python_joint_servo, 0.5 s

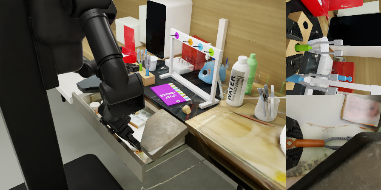R joints 4 -50 72 -100 -63 -1 -60, 164 -272 -158, 46 -22 -86, 0 -97 25, 19. L joints 7 13 -54 -102 12 -2 75, 377 66 92, 91 34 -25, 35 -94 0, 28. Camera -380 -1075 737, 49 70 -52, 81 -58 -1
right.servo_j([0.070, -0.878, 1.248, -1.753, -1.092, -0.023, -1.043])
right.gripper.move(0.019)
left.servo_j([0.122, 0.230, -0.944, -1.784, 0.208, -0.027, 1.315])
left.gripper.move(0.028)

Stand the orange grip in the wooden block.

right.servo_j([0.053, -0.945, 1.267, -1.931, -1.089, 0.077, -1.123])
right.gripper.move(0.000)
